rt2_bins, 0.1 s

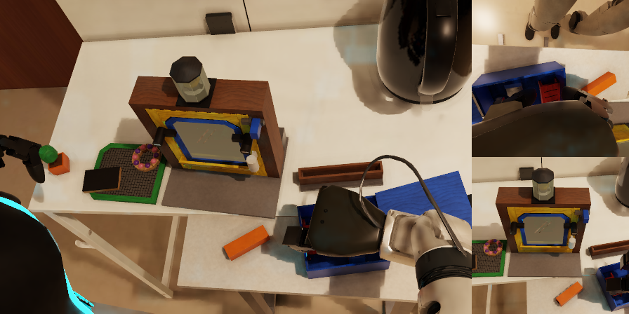R 231 -141 44, -6 27 -96, -17 95 28, 35, tips -31 61 127, -28 104 123, -56 44 54. L 212 268 170, -16 -32 -94, 91 -41 -2, 31, tips 7 67 131, 4 105 135, 43 41 59. Camera 22 -196 708, 44 27 -86, 21 -96 -20

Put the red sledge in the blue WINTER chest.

0 128 128 128 128 128 128 126 128 127 128 128 129 128 128 128 128 128 128 128 128 128 128 184 128 128 128 128 128 128 128 128 128
